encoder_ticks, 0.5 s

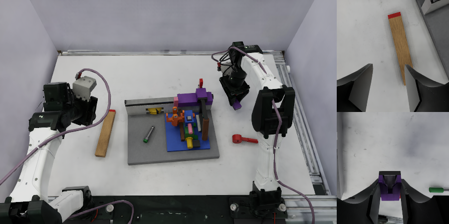R joints 7 129 116 -75 -2 -16, 411 -265 86, 3 4 -100, 39 -92 -3, 28. L joints 3 63 56 -40 13 20, 293 298 189, 69 -18 -70, -34 -94 -9, 49. Camera -168 9 954, 52 0 -86, -1 -100 0
2126,3518,3370,1192,2025,1861,28,2080,2759,2682,1598,2193,2278,49

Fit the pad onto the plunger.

2141,3387,3358,1105,1963,2074,0,1959,2757,2604,1833,2154,2335,50
